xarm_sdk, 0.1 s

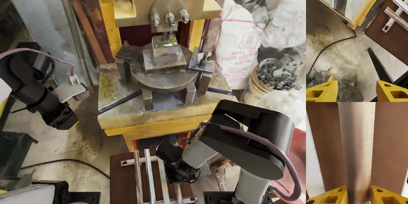R 107 -92 600, -1 10 -100, 13 -99 -10, 21. L 213 244 896, 14 -14 -98, -71 -70 0, 39. Camera -59 -19 1347, 58 2 -81, 0 -100 -2
right.set_servo_cartesian([106.5, -92.4, 599.8, -174.4, -0.1, 7.3])
right.set_gripper_position(192)
left.set_servo_cartesian([212.8, 244.0, 896.5, 179.9, -11.6, -45.5])
left.set_gripper_position(355)

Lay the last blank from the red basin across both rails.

right.set_servo_cartesian([104.3, -94.2, 590.5, -175.0, 0.5, 7.2])
right.set_gripper_position(0)
left.set_servo_cartesian([212.8, 243.9, 896.5, 179.9, -11.6, -45.5])
left.set_gripper_position(364)
